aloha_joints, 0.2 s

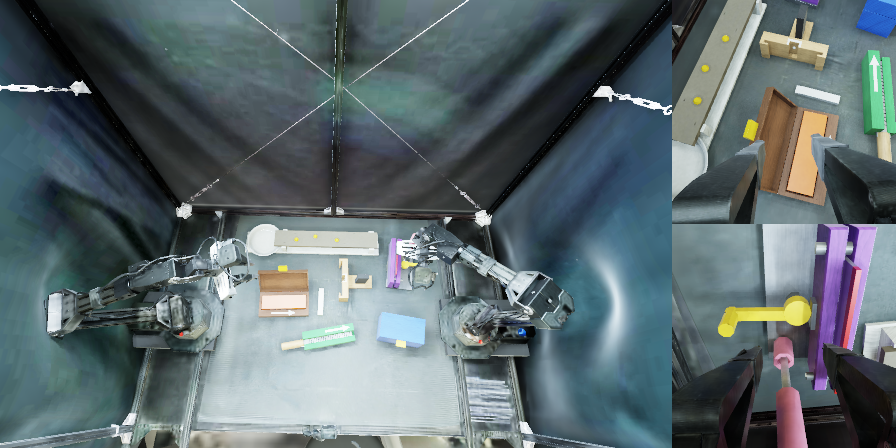R joints -46 -13 32 1 70 -130, 196 -271 145, -1 0 -100, 8 100 0, 39. L joints 20 -50 40 1 50 -1, 93 226 301, 26 -71 -65, -94 -34 -1, 30. Camera -218 -1 1239, 44 -1 -90, 2 -100 2
[0.341, -0.870, 0.699, 0.021, 0.875, -0.013, 0.48, -0.804, -0.219, 0.564, 0.023, 1.221, -2.274, 0.63]

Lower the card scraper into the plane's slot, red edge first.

[0.341, -0.870, 0.699, 0.021, 0.875, -0.013, 0.47, -0.778, -0.141, 0.505, 0.019, 1.195, -2.239, 0.65]
